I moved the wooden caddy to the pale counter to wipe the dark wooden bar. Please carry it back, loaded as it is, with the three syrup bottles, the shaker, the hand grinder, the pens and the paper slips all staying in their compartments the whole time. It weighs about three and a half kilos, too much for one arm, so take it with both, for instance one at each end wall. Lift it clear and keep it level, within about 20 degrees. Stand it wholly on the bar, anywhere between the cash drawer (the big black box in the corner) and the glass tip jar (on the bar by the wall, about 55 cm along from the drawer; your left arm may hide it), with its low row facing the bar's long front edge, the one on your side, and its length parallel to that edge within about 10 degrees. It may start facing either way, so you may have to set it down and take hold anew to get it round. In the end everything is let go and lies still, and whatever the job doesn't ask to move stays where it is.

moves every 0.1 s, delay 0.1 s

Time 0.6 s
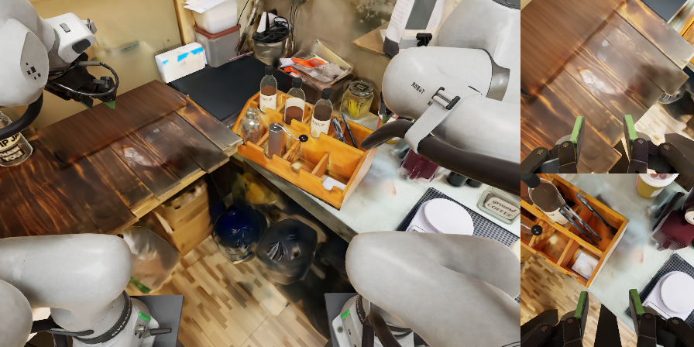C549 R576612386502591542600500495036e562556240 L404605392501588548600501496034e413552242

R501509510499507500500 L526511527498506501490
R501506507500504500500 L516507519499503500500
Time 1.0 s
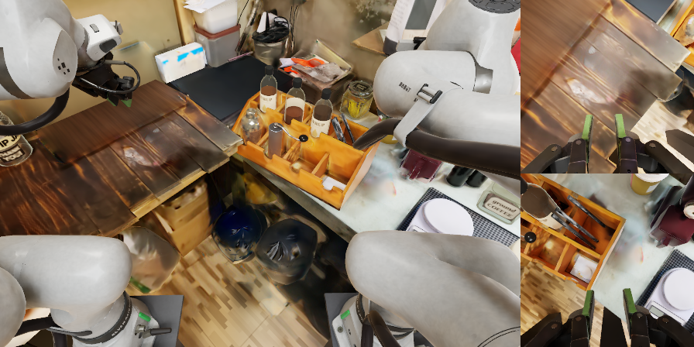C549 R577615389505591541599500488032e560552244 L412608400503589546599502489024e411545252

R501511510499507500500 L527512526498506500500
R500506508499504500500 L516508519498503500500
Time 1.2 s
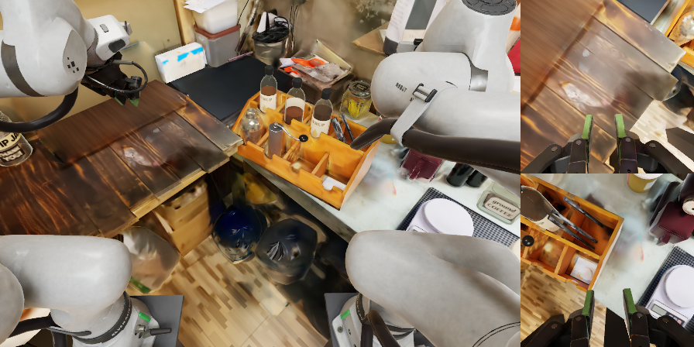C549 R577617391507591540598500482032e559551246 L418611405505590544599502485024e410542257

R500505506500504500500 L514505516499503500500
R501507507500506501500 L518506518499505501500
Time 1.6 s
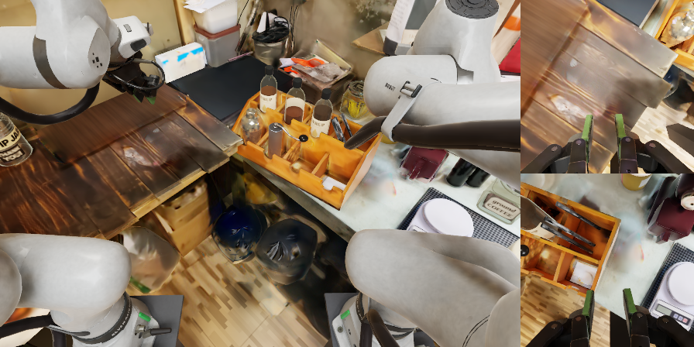C549 R577621394510592539597501475032e558547251 L425614412506591542598503478024e410538268

R500505506500504500500 L515505517499503500500
R501506507500506500500 L519507517499505500500
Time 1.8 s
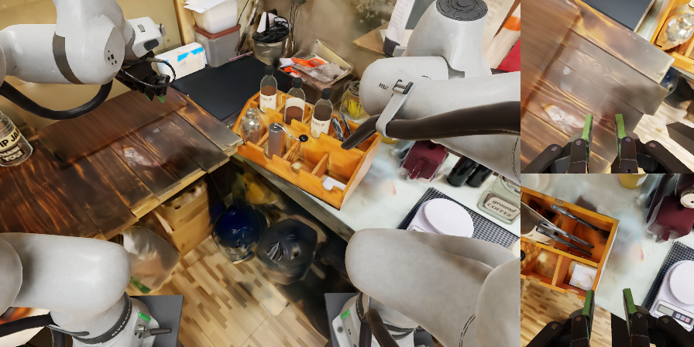C549 R577621395510592538596501472032e557546253 L428615415507591541597503476024e410536273

R501511510500507500500 L527512526498506500500
R501507508500504500500 L516508519499504500500
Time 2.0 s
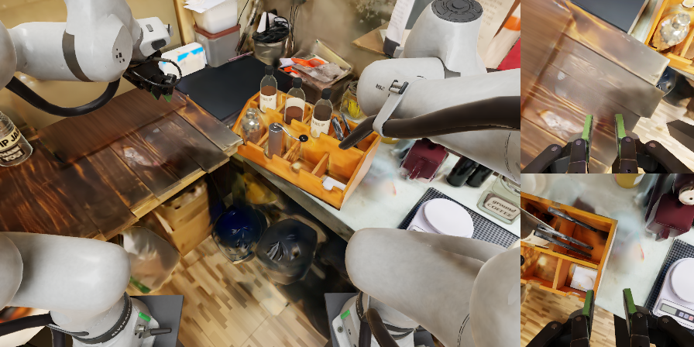C549 R577624397512592537595501467032e556545256 L434618420509591540596503472024e411535279

R501505506500504500500 L514505516499504500500
R501506506500506500500 L519506518499505500500
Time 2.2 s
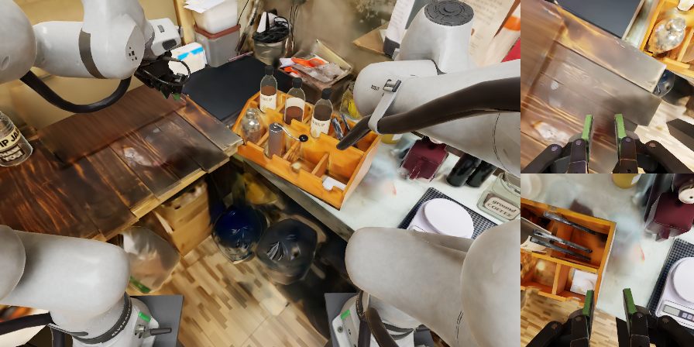C549 R578624397513592537594501465032e555543258 L436619423509592539595503469024e411534285

R501511510499507499500 L526512526498506500500
R501507508499504499500 L516508519499504500500
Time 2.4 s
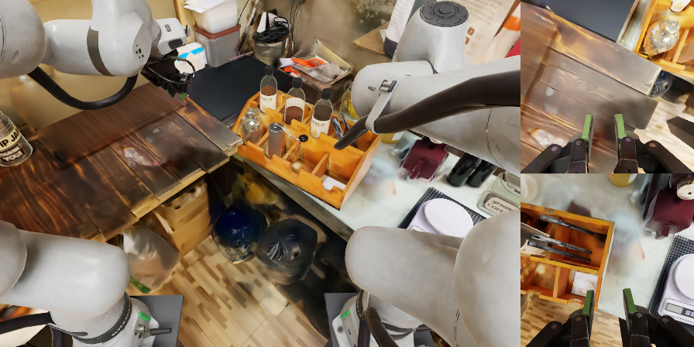C549 R578627399515592536592501460032e554542261 L442622428511592537594503465024e412533290

R501505507500504500500 L514506516499503500500
R502506507501506500500 L519506517499505500500
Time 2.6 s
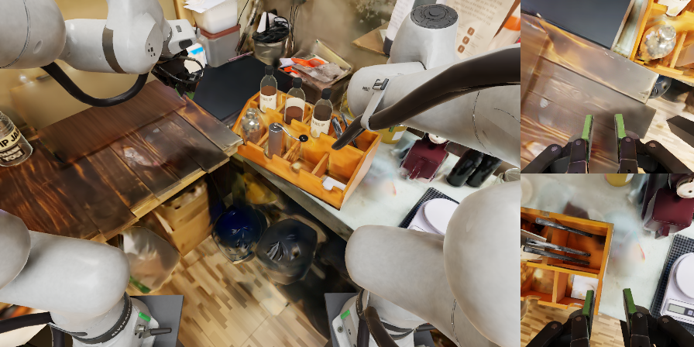C549 R578628400516592535591501458032e554541264 L444622430511592537593503463024e413533296

R501511509500507499500 L527512526498506500500
R501508507500504499500 L516508519499504499500
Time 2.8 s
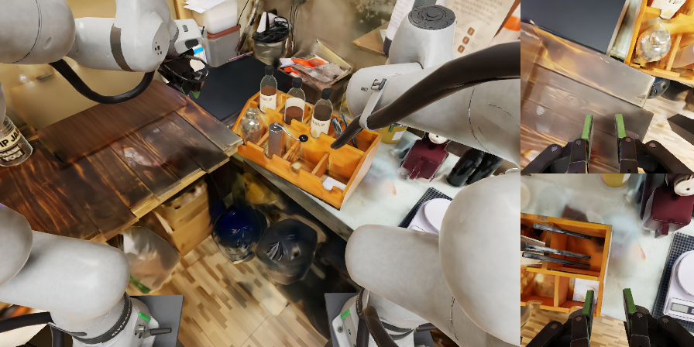C549 R578630402518592534588500453032e553540266 L450625435513593535591503459024e414534301

R501505507500504500500 L514505517500504500500
R502506507500506500500 L518507517500505500500
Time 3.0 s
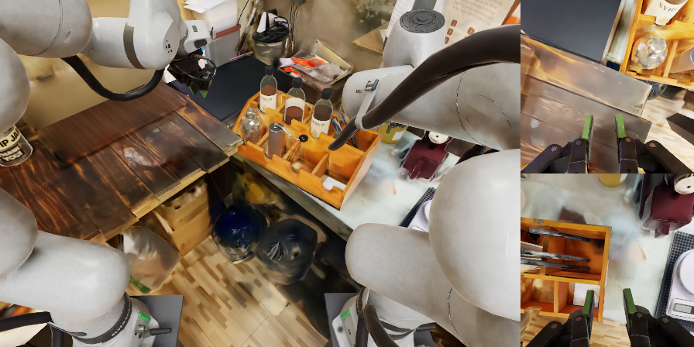C549 R578631403518592534587501451032e552539269 L452626438514593534590503456024e415534306

R501511510500507499500 L527512526499506500500
R501506508500504499500 L516509519499504500500
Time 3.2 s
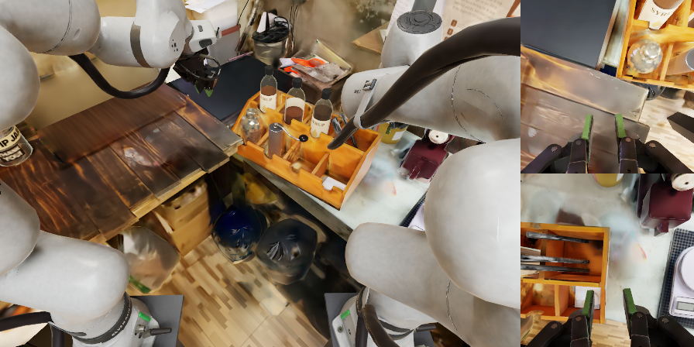C549 R579633405520592533584500446032e552538272 L458629443515593533588502452024e417535311

R501506506500504500500 L514505517499503500500
R502507507500505500500 L518506517499505500500
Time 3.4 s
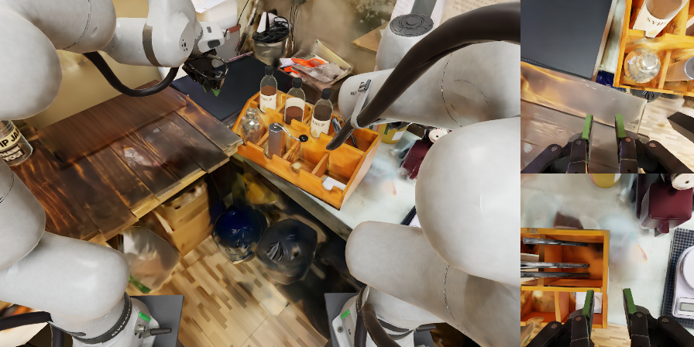C549 R579634405521592532583501444032e551537274 L460629445516593532587502451024e418537317

R502512509500505499500 L526512526498506500500
R502507508501503499500 L516509518499504499500
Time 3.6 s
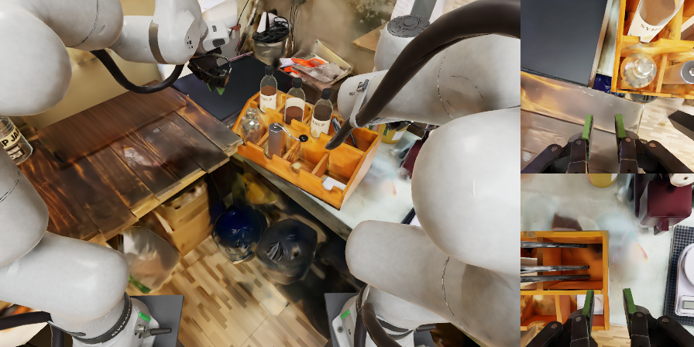C549 R579637407522592531581500441032e551537277 L466632450517594531585502447024e419538322

R502508506500502500500 L514506516499504500500
R503511505500502500500 L518507517499505500500
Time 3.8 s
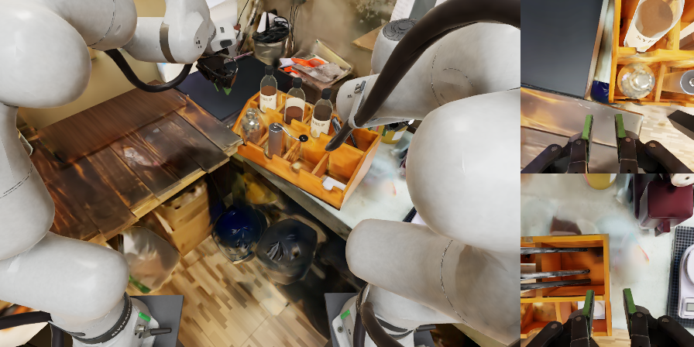C549 R579638408523592531580500440032e551536280 L468633453518594530583502444024e421541327

R504515508500502499500 L525514525499506500500
R504517509 L521521525499505500500
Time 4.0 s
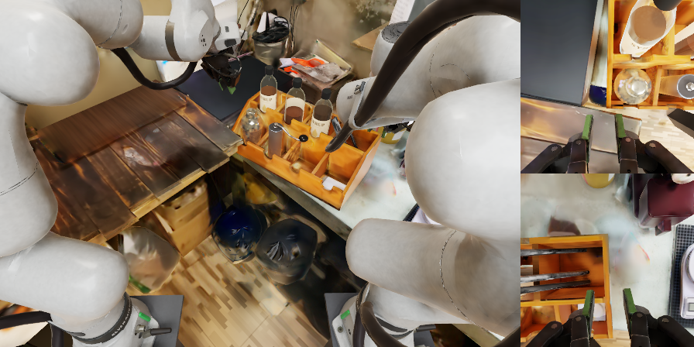C549 R580641409523592530579500439032e551535283 L474636458520594528581501441024e422543332

R504516507 L515520519499503500500
R504515507 L513518515
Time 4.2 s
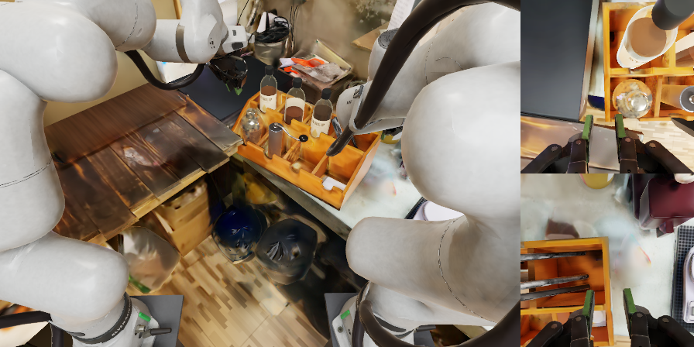C549 R581645410524592530579500439032e552535287 L477641462521594527579500439024e424547337

R503508504 L508510509500501500500
R501506503 L504509506
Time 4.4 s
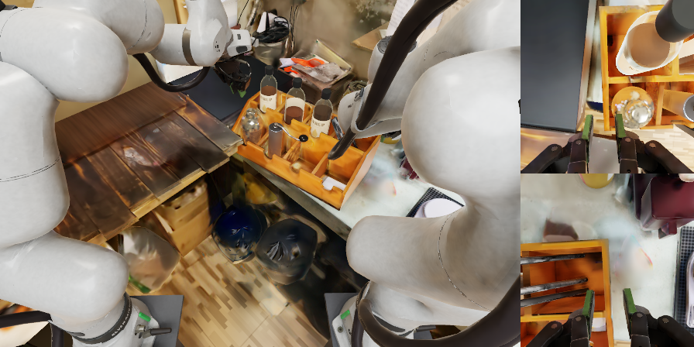C549 R582647411524592530579500439032e552534289 L479644464521594527579500438024e425549340

R502505503 L502511504
R502508504 L504514506
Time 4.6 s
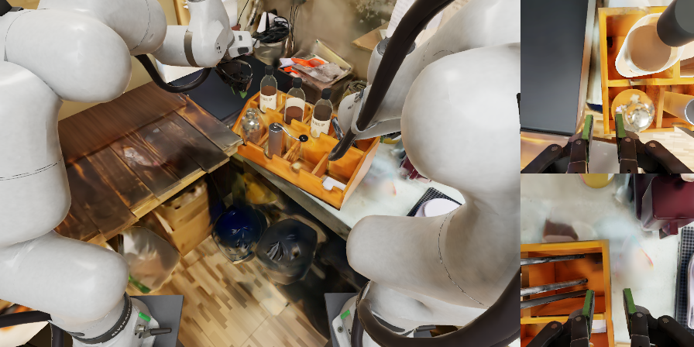C549 R582648411524592530579500439032e553534291 L480646464521594526579500438024e426550342

R502507504 L504512506
R501505503 L503507504
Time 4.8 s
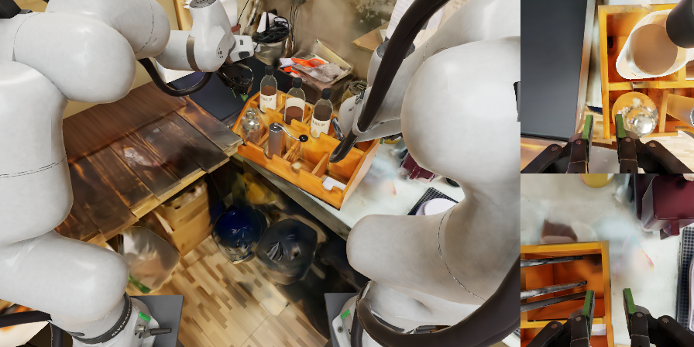C549 R582650412524592530579500439032e553534292 L481648465521594527579500438024e426551343

R501503502 L501506503
R501504503 L502507503
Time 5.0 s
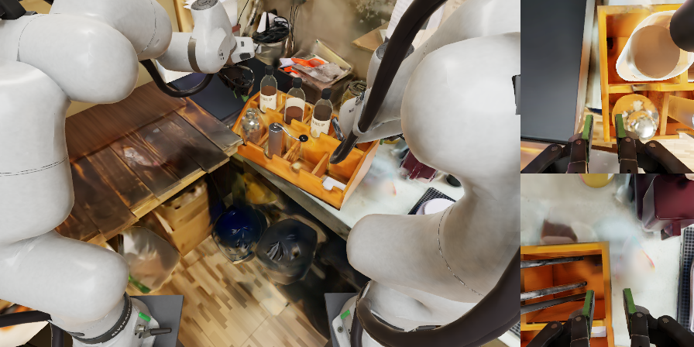C549 R582650412524592530579500439032e554534293 L481650466521594526579500438024e426552344

R501504503 L502507503
R502504503 L502507503
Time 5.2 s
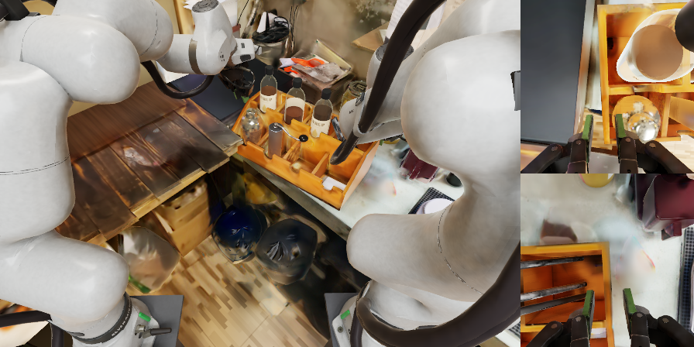C549 R583651413524592530579500439032e554534294 L481651466521594526579500438024e427552345

R501502502 L501505503
L501503502
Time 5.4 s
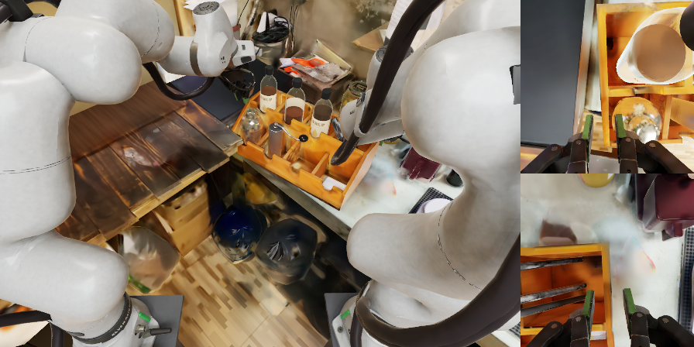C549 R583652413524592530579500439032e554534295 L481652466521594526579500438024e427553345

hold
hold
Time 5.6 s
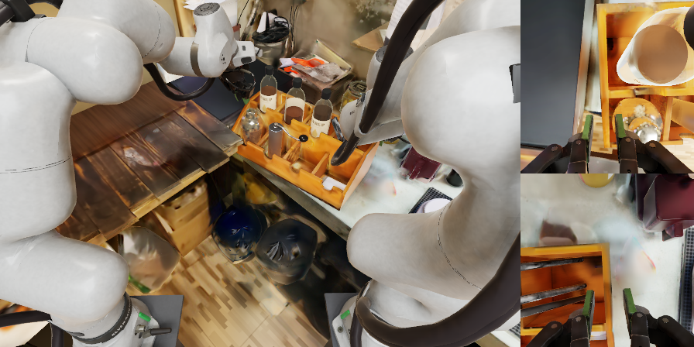C549 R583652413524592531579500439032e554534295 L482652467521594527579500438024e427553345

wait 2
R501503502 L500502501
R501505502 L501505501
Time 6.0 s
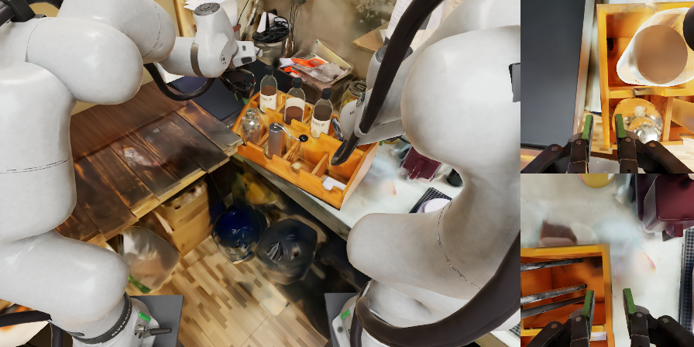C549 R583652413524592531579500439032e554534296 L482652467521594527579500438024e427553346

R503511505 L502511502
R504515506 L503515503
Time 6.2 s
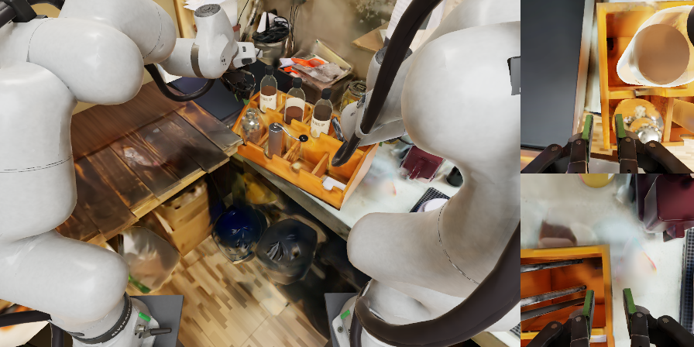C549 R583654414524592530579500439032e555534298 L482654467521594527579500438024e427554346

R505519508 L504517504
R505520508 L504517505
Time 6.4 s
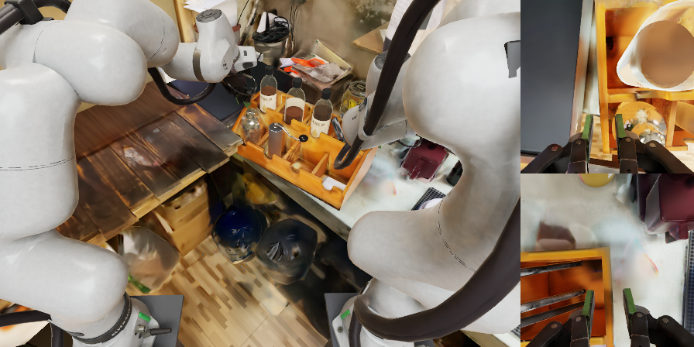C549 R585658415524592530579500439032e557534302 L483658467521594527579500438024e428556348

R504516507 L503514505
R504512505 L502511505
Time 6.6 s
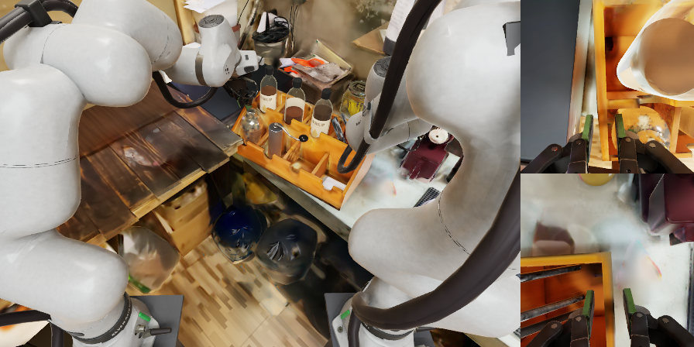C549 R585662417524592530579500439032e560534307 L484662468521594527579500438024e429557350

R502506503 L501506503
R501504502 L501503501
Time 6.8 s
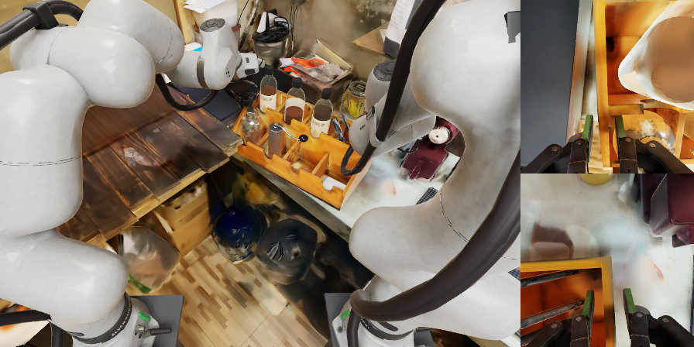C549 R586663417524592531579500439032e561534309 L484663469521594527579500438024e429558351

R500501501500500500468 L500501501500499500476
R501500500500500500468 L500501500500499500476
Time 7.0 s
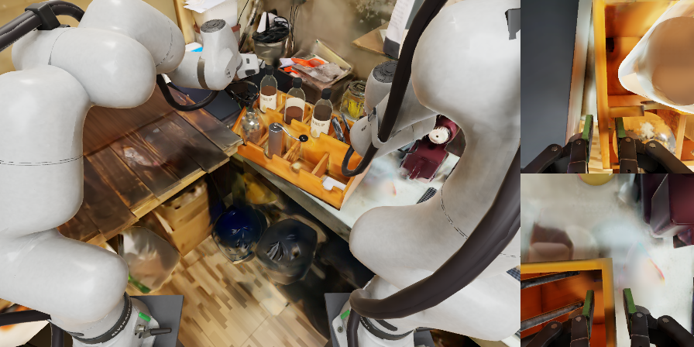C549 R586664418524592531579500439030e561534309 L484663469521594527579500439021e429559351

R500499500500500500470 L500500500501500500479
R500500500500500500480 L500501500500500500488
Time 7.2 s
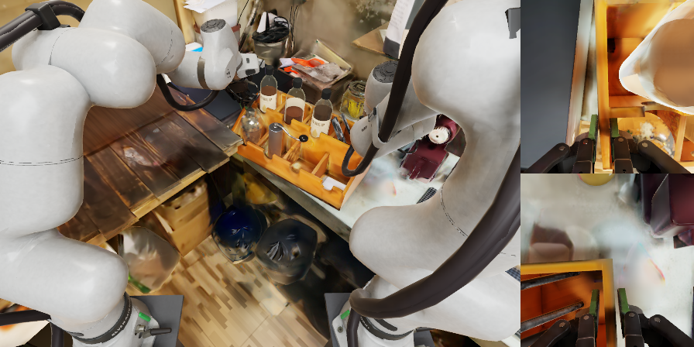C549 R586664417524592530579500438012e562534310 L484663469521594527579500439012e429559351

R500500500500500500488 L500501499500500500488
R500500500500500500488 L500501499500500500488
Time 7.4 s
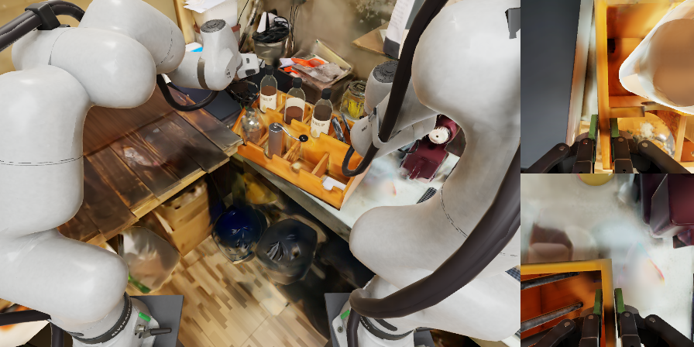C549 R586664417524592530579500438012e562534310 L484663469521594527579500439012e429559351

R500500500500500500488
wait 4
R500498500 L501500501
R500497499 L502498502500501500490
R501491499500502500490 L505492505500502500490
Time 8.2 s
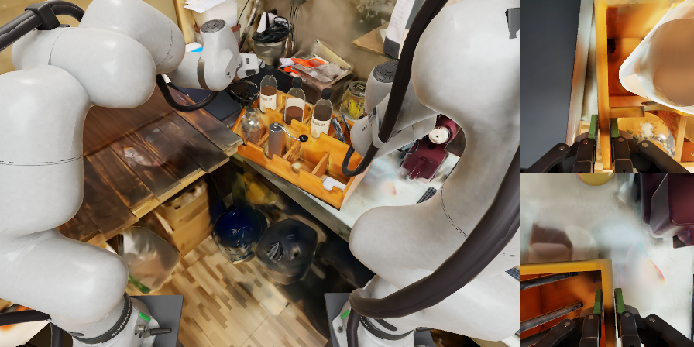C549 R586664417524592530579500439012e561534309 L484663469521594527579500439012e429559351

R502484498 L507486508500503500490
R503474499501503500490 L510475512500503500490
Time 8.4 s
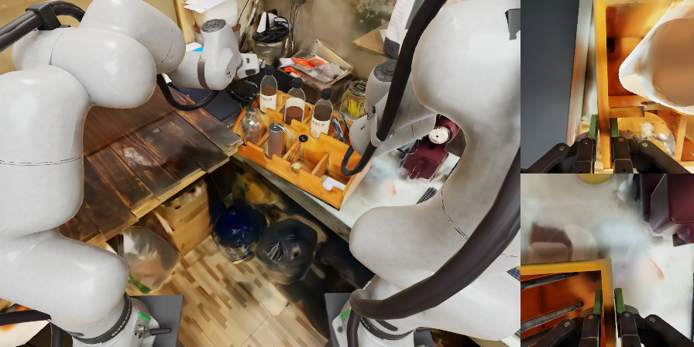C549 R586663416524593529578500437012e560534308 L484663469521594526578500437012e429559351

R504465502502503499490 L510465514501503499490
R502470504502502499490 L507463513502502499490
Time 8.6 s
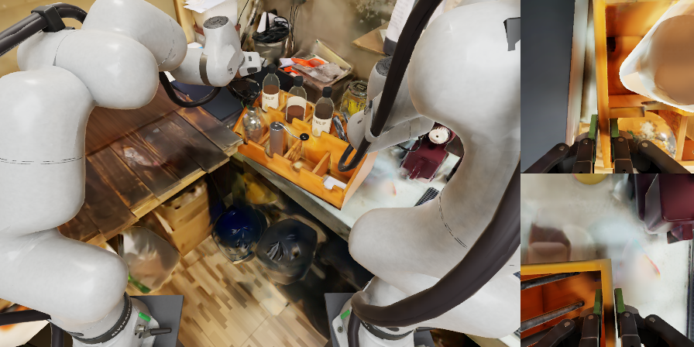C549 R587658416524593529576500435012e558534304 L487660471521595525576500435012e430560352

R501478504 L504470510
R501489503 L503480506
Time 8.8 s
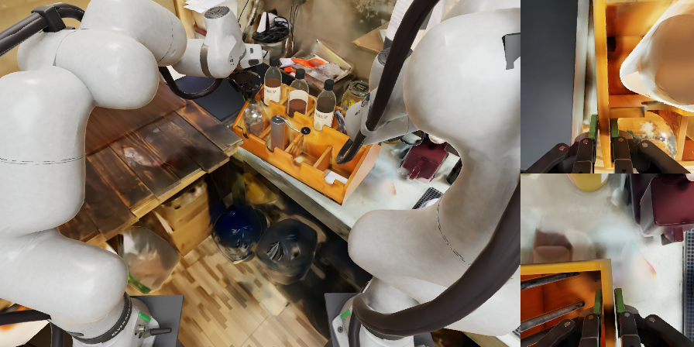C549 R587655416525593529576500435012e557534301 L487656472521595525576500435012e430560352

R502491503 L503483506
R501491504 L503483507
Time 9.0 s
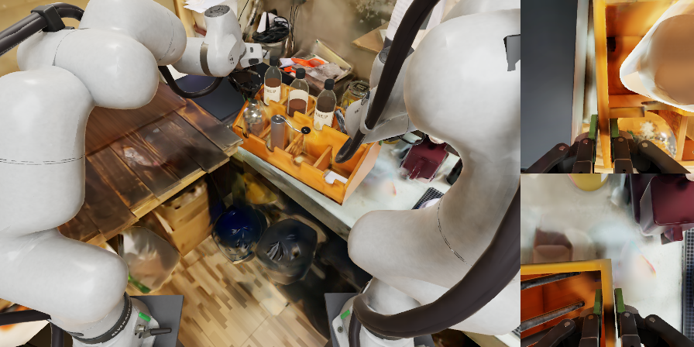C549 R587655416525593528576500435012e557534301 L487657472521595524576500435012e430560352

R501491504 L503483507
R501492504 L502483507
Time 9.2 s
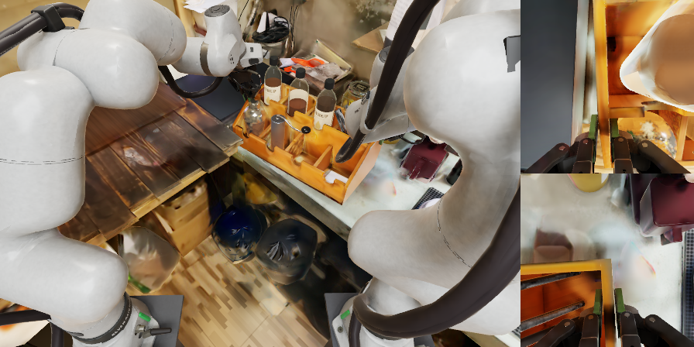C549 R587654416525592529576500435012e556534300 L487656472521595524576500435012e430560352

R500495502 L502484506
R500499501 L501488504
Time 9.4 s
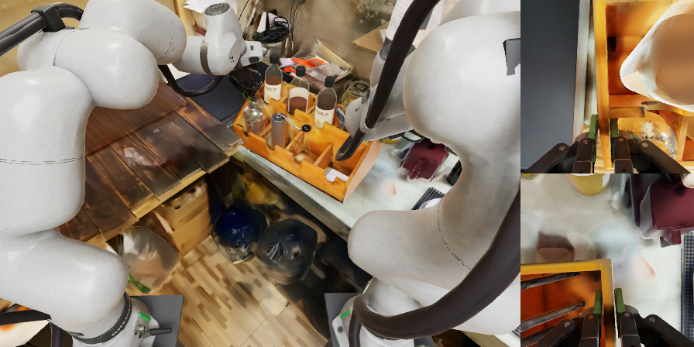C549 R587652417525592530576501435012e556534300 L487654473522594526576500435012e430560351

R500501498 L501493501
L501496501
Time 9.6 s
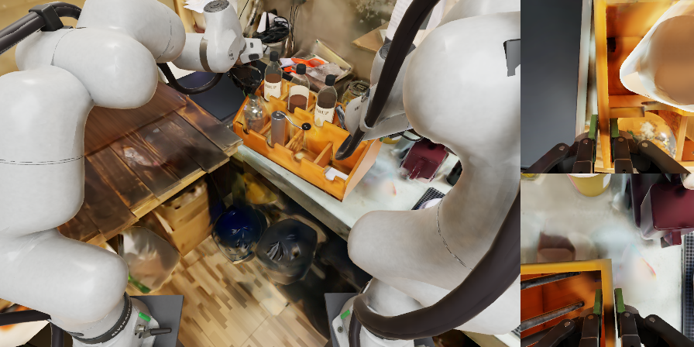C549 R587653416525592529576500435012e556534300 L487653473522594526576500435012e429559351

L501496501
L500498501
